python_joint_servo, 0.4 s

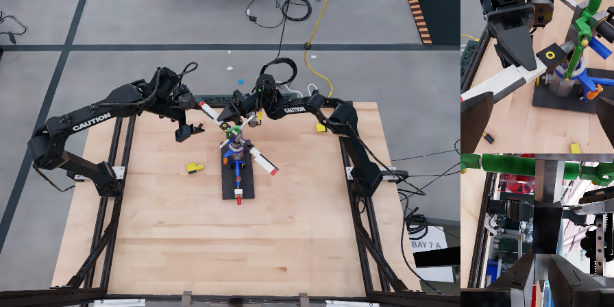R joints -39 132 82 56 -72 -88, 197 52 185, -55 83 3, -4 -6 100, 11. L joints 33 80 72 -40 16 20, 169 115 238, 12 -69 -71, -99 -14 -3, 79. Camera -300 -2 1023, 40 2 -92, 1 -100 -2
right.servo_j([-0.676, 2.311, 1.434, 0.975, -1.256, -1.540])
right.gripper.move(0.011)
left.servo_j([0.578, 1.392, 1.261, -0.701, 0.276, 0.346])
left.gripper.move(0.079)

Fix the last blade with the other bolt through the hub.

right.servo_j([-0.675, 2.307, 1.426, 0.976, -1.252, -1.542])
right.gripper.move(0.027)
